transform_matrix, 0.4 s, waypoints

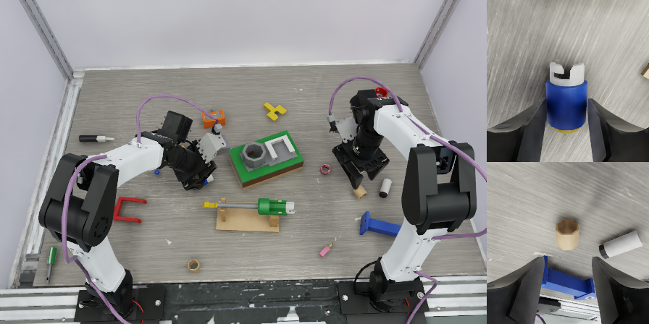R 285 -296 66, 1 0 -100, 45 -89 0, 49. L 321 133 30, 21 -47 -86, -91 -41 0, 40. Camera -182 16 959, 51 -1 -86, -3 -100 -1
right matrix: 0.891 0.454 0.005 0.285 0.454 -0.891 0.005 -0.296 0.007 -0.002 -1.000 0.066; gripper: 0.049
left matrix: 0.349 -0.912 0.214 0.321 -0.781 -0.410 -0.471 0.133 0.517 -0.003 -0.856 0.030; gripper: 0.040

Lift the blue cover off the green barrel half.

left matrix: 0.354 -0.912 0.207 0.320 -0.782 -0.410 -0.470 0.133 0.513 0.005 -0.858 0.019; gripper: 0.030
